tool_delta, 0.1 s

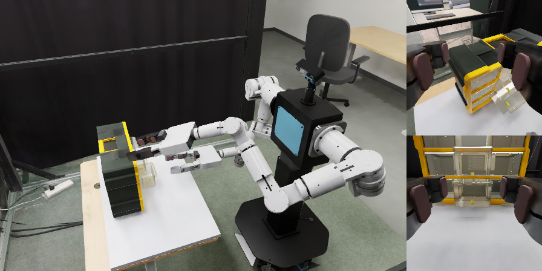R -184 1066 1283, -94 -5 -35, -35 3 94, 101. L -296 785 1047, -91 38 17, 19 2 98, 102. Base. Camera 1174, 0 56 83, 100 0 0

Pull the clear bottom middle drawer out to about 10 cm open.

done
